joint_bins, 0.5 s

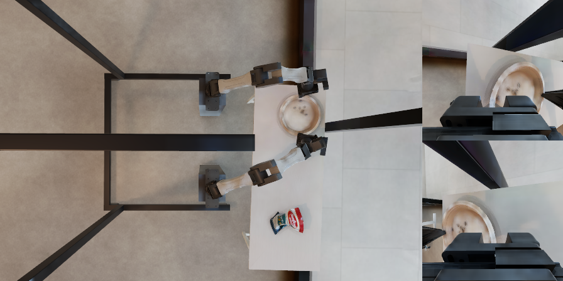R joints 25 142 107 -29 -12 32, 463 27 35, 31 38 -87, -1 -92 -40, 11. L joints 7 136 98 -36 23 -1, 466 238 33, 30 -36 -88, 3 -92 38, 12. Camera -48 -11 1998, 2 0 -100, 100 0 2

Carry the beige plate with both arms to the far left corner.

128 128 127 130 128 128 0 128 130 129 129 129 129 0
